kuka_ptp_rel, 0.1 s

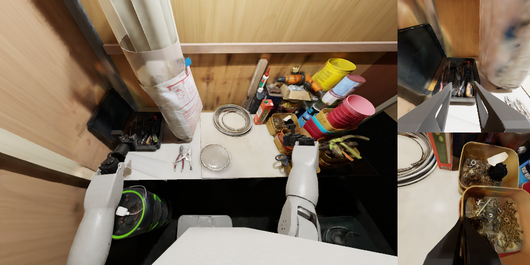R joints -11 -8 -30 75 38 -34 41, 624 -538 125, 65 -10 -75, 6 -98 18, 4. L joints -19 23 14 -107 24 20 5, 546 444 268, 95 3 -31, 3 -100 0, 44. Torso joints -97. Base. Head 0 56. Camera 160 59 872, 56 0 -83, 0 -100 0

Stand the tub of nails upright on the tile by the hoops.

R: PTP_REL {A1 0.33, A2 -0.42, A3 0.21, A4 2.88, A5 0.45, A6 -2.40, A7 1.61}
R: GRIP(0.0)
L: GRIP(44.5)
